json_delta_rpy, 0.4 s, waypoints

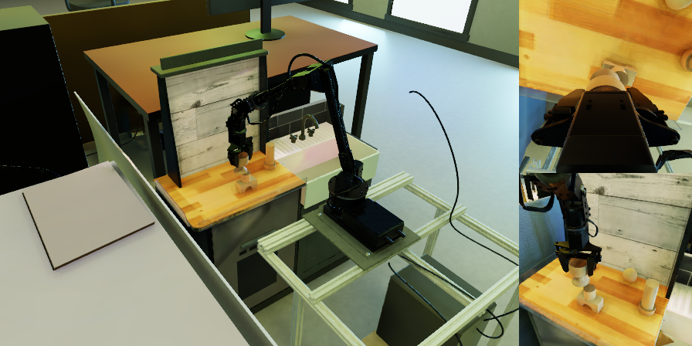R 312 127 117, 1 0 -100, 28 -96 0, 49. Camera -579 638 766, 69 -45 -56, -54 -84 0

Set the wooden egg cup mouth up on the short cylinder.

{"arm": {"position": {"x": 4.1, "y": -15.9, "z": -6.7}, "rotation": {"roll": 0.5, "pitch": 0.6, "yaw": -0.6}, "grip": 0.08}}
